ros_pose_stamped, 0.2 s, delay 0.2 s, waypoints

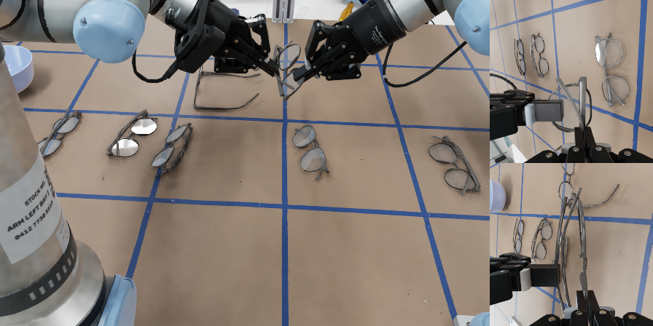R 464 -15 177, 1 73 -68, 11 -68 -73, 4. L 478 37 181, 13 -76 -64, 5 65 -76, 3. Camera -134 47 572, 69 4 -72, 6 -100 1
right_pose: {position: {x: 0.4639, y: -0.0150, z: 0.1774}, orientation: {x: -0.915, y: -0.051, z: -0.026, w: 0.399}}
right_gripper: {position: 0.0040}
left_pose: {position: {x: 0.4780, y: 0.0373, z: 0.1815}, orientation: {x: -0.006, y: 0.905, z: -0.419, w: 0.068}}
left_gripper: {position: 0.0034}

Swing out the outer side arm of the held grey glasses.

right_pose: {position: {x: 0.4641, y: -0.0148, z: 0.1780}, orientation: {x: -0.900, y: -0.174, z: -0.081, w: 0.392}}
right_gripper: {position: 0.0003}
left_pose: {position: {x: 0.4761, y: 0.0673, z: 0.2115}, orientation: {x: 0.018, y: 0.914, z: -0.404, w: -0.047}}
left_gripper: {position: 0.0000}
